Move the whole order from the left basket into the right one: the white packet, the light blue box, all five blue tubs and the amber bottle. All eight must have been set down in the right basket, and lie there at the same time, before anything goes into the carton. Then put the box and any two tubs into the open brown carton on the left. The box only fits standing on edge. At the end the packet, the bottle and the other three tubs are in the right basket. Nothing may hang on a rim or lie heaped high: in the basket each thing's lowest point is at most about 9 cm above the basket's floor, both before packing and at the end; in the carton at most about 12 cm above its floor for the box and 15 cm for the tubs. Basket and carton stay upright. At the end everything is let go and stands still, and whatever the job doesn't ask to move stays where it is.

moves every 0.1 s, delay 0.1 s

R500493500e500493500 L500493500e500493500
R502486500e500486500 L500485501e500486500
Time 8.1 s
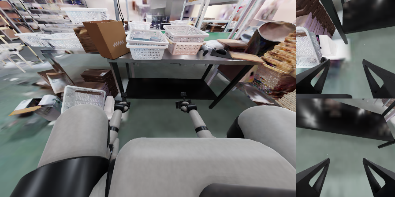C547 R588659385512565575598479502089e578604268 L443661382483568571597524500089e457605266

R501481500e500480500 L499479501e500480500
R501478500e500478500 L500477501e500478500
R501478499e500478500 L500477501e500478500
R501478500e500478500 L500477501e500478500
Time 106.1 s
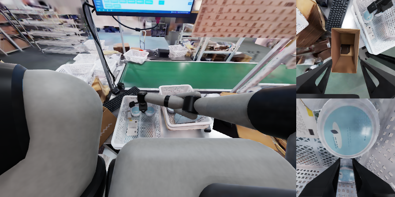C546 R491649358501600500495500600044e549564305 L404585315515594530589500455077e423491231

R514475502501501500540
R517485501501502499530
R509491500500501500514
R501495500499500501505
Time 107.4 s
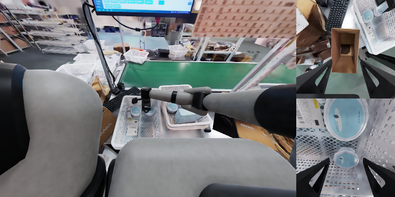C546 R497643358501600500497500600089e556561306 L404585315515594530589500455077e423491231

hold
hold
hold
R502509500
R503519499
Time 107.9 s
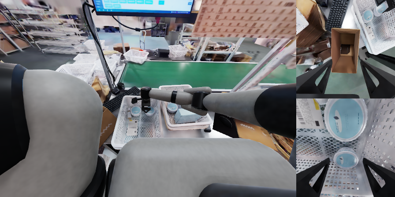C546 R496643358500600500497500600089e555562306 L404585315515594530589500455077e423491231

R505526499501501499500
R506529499
R504523501
R503518502
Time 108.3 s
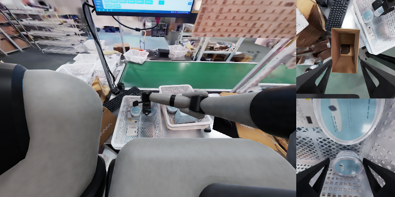C546 R498653357501600499498501600089e554566305 L404585315515594530589500455077e423491231

R503510502
R501504501
R500500502
R501500502
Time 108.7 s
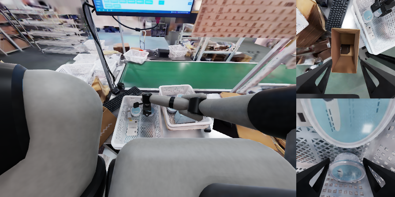C546 R498655357501600499498501600089e553567304 L404585315515594530589500455077e423491231

R501500502
R501500502
hold
hold
hold
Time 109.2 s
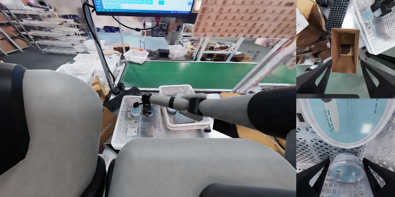C546 R499655358501600500498500600089e553567304 L404585315515594530589500455077e423491231

R501500501500500500494
R501500500500500500494
R501500500500500500488
R500499500500500500494
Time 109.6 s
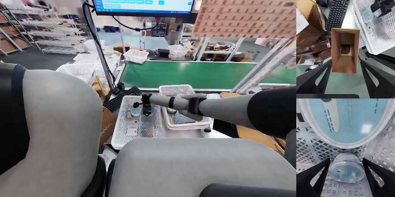C546 R499655358501600500498500600086e553567304 L404585315515594530589500455077e423491231

R500499500500500500494
R500499500500500500494
R500499500500500500504
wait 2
R500490500
R500480500
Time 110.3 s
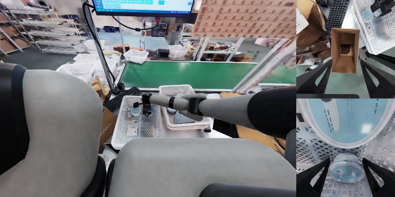C546 R499655358501600500498500600086e554566305 L404585315515594530589500455077e423491231

R500462500
R500447501
R500436501
R501433500
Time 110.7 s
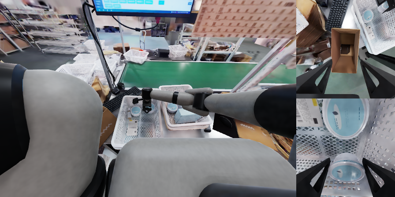C546 R498637358500600501498499600086e559558307 L404585315515594530589500455077e423491231

R505437500
R509441500
R520454500500500499500
R528464502
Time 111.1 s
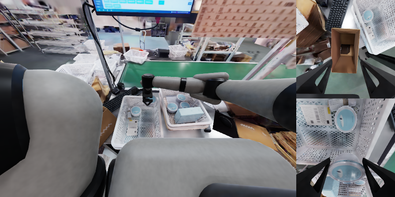C546 R501614358501600502496498600086e566545308 L404585315515594530589500455077e423491231

R545478503500500499500
R556487503501500499500
R566494503
R569497503501500500500
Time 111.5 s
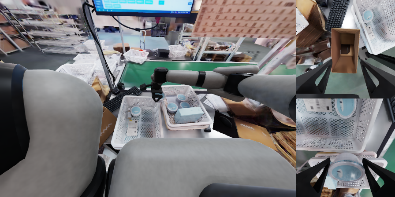C546 R520609358502600502496498600086e581538303 L404585315515594530589500455077e423491231

R570497504
R569498503501500500500
R569499503501500500500
R568498503501500500500
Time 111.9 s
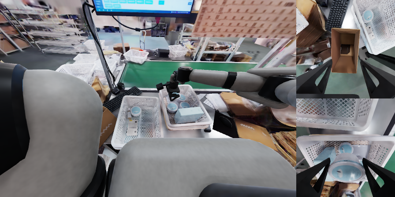C546 R547609360501600505493496600086e597534291 L404585315515594530589500455077e423491231

R564503503502500500500
R560509503
R547522502
R536531503500501500500
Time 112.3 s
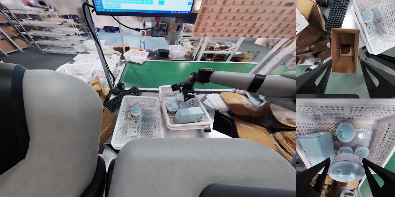C546 R571613362501600507493493600086e606533283 L404585315515594530589500455077e423491231

R518536502
R508536502
R499529503
R496522503
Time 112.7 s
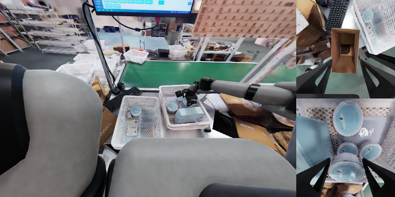C546 R577629361501600505494495600086e606539283 L404585315515594530589500455077e423491231

R497514505
R499512505
R499505503
R498500502
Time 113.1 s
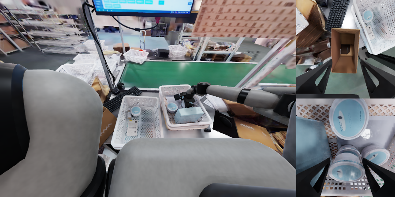C546 R576635362501600505493495600086e605543284 L404585315515594530589500455077e423491231

R498497503
R498496503
R499496503
R499496503
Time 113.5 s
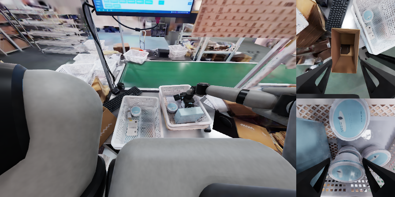C546 R576635362500600506493494600086e605543284 L404585315515594530589500455077e423491231

R499496502
R500497502
R500498501
hold
hold
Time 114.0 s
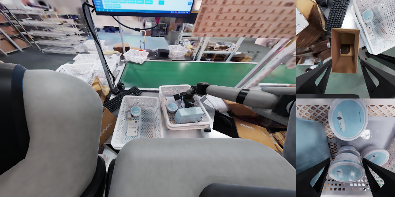C546 R576634362500600506493494600086e605543284 L404585315515594530589500455077e423491231

hold
R500499500500500500514
hold
hold
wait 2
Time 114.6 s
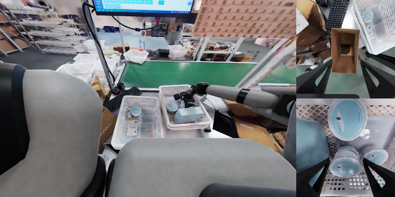C546 R576634363501600506493494600089e605543284 L404585315515594530589500455077e423491231

hold
R498491498
R496482498
R495470497
R498465496
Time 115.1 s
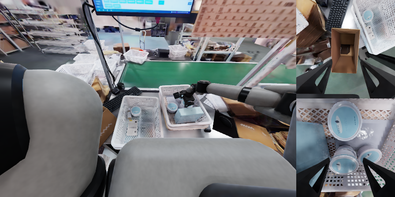C546 R574627364500600509492491599089e606539283 L404585315515594530589500455077e423491231

R499463494
R500462494
R488468494498501500500
R478475493498503501500
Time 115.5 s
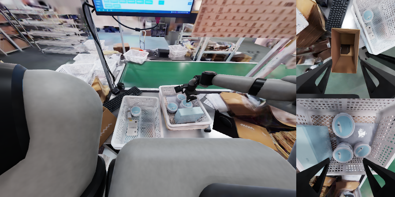C546 R573612364501600509494491599089e606533283 L404585315515594530589500455077e423491231

R456487490497503504500
R440496489496503505500
R431500488496503506500
R429502487496503506500
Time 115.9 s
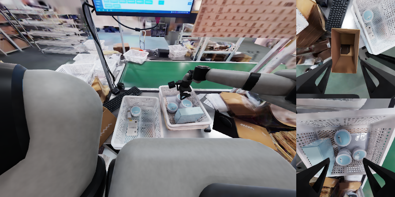C546 R553608362496600508501492600089e601533288 L404585315515594530589500455077e423491231

R430502489497504506500
R430503489497504506500
R429502489498503506500
R430503489497504506500
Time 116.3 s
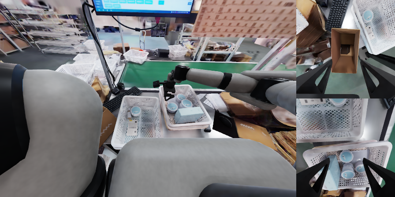C546 R525607359489599506507494600089e589541298 L404585315515594530589500455077e423491231

R432502491497505506500
R431501492498505506500
R435506491498504505500
R439512491498503505500
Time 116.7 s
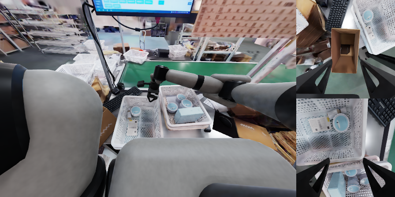C546 R499609357482598505514497599089e573550306 L404585315515594530589500455077e423491231

R453524493498503504500
R464533494498503503500
R479547495498502502500
R488554496
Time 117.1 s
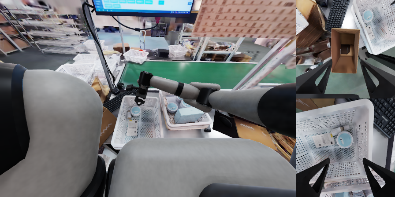C546 R483621356477597506518498598089e560560307 L404585315515594530589500455077e423491231

R496551495
R499544495
R498530495
R498520496
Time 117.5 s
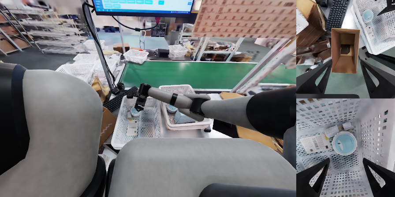C546 R483638356477597505519499598089e556569304 L404585315515594530589500455077e423491231

R499510497e498499500
R499504497e499496501
R500502495
hold
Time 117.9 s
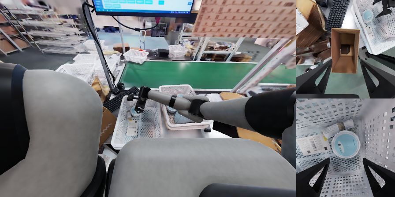C546 R483641356477597505519499598089e555570303 L404585315515594530589500455077e423491231

R500501498
R500501498
R500501498
hold
hold
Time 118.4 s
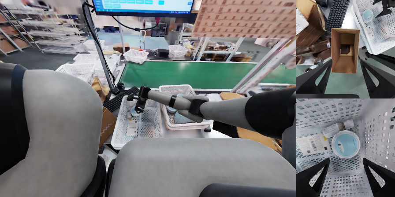C546 R483641355477597505519500598089e555570303 L404585315515594530589500455077e423491231

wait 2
R499508500
R498517500
R498523500499501500500
R497525499
R495520500
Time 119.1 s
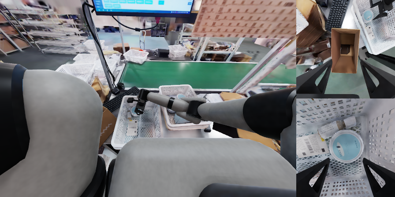C546 R482650355478597503518501598089e552572302 L404585315515594530589500455077e423491231

R495514502
R496505503
R499500502
R500498503
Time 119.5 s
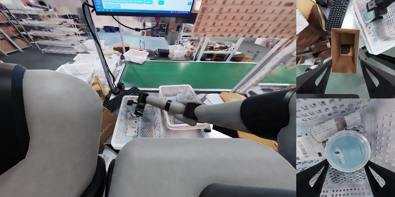C546 R481654355477597503518501598089e550574301 L404585315515594530589500455077e423491231

R500498503
R500498502
R501498502
hold
hold
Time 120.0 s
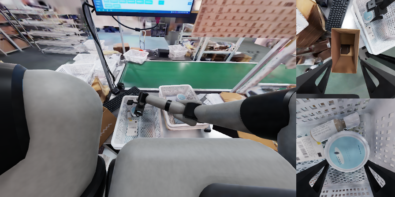C546 R480653356477597504519501598089e550574301 L404585315515594530589500455077e423491231

R500499501500500500494
R500499501500500500494
R500499500500500500488
R500499500500500500494
R501500500500500500494
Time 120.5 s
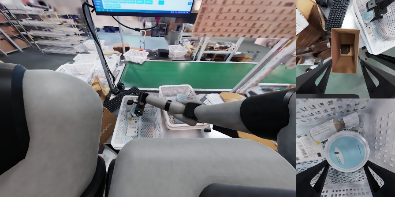C546 R481653356477597504519501598086e550574301 L404585315515594530589500455077e423491231

R500500500500500500494
R500499500500500500504
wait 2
R500490500
R500480500
R499462499
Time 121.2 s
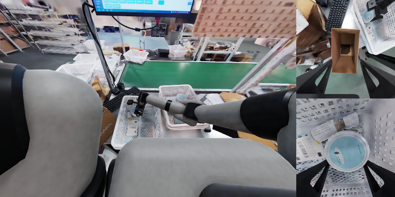C546 R481651356477597505520500598086e551572302 L404585315515594530589500455077e423491231

R499448500
R497437499
R499433499
R504439499
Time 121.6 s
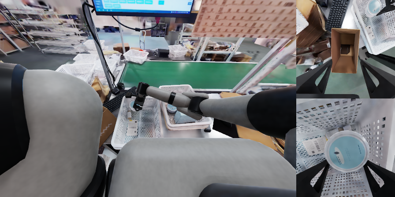C546 R480628356477597505519500598086e556564306 L404585315515594530589500455077e423491231

R510446500
R523459502500498500500
R533469503500497500500
R550484504500496499500
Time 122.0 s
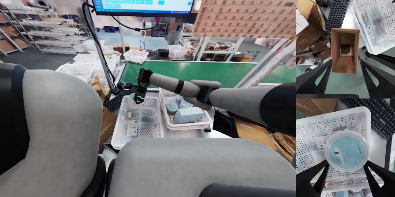C546 R487611356476597505516499599086e565553307 L404585315515594530589500455077e423491231

R561492505501495499500e553475488
R569497506501495499500e557474482
R572499507502495498500
R571500504501495498500
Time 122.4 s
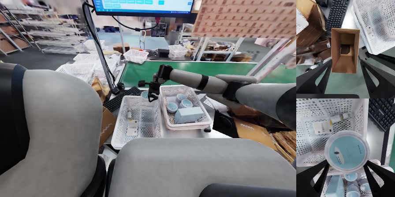C546 R512608359476597506508496600086e584545301 L404585315515594530589500455077e423491231

R570501502500494499500
R570500503500494499500
R570499503500495499500
R564505503501496499500
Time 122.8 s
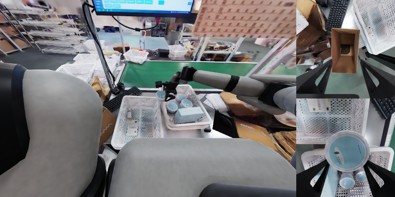C546 R538609360476597505499495600086e600539290 L404585315515594530589500455077e423491231

R560512504501496499500
R547527502499497499500
R535536501498498499500
R518539500
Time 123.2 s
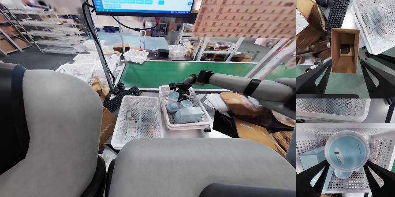C546 R558618362477597505493494600086e606539283 L404585315515594530589500455077e423491231

R506537501
R497529502
R496522502
R497516503
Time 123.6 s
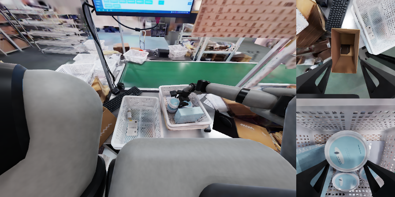C546 R560632362477597503493496600086e605546284 L404585315515594530589500455077e423491231

R498514503
R498507502
R498500502
R499498502
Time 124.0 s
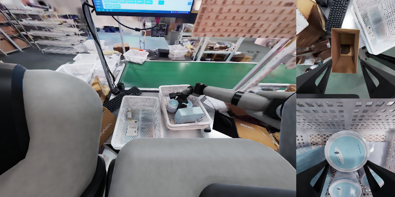C546 R560636362477597503493495600086e604548285 L404585315515594530589500455077e423491231

R500498502
R499498502
R499498501
R500498501
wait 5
R500499500501500500514
hold
hold
hold
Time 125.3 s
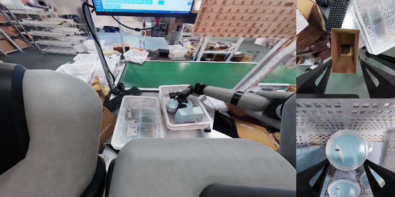C546 R560635363476597504493494600089e604548285 L404585315515594530589500455077e423491231

hold
hold
R502490499
R504481498
R506468499
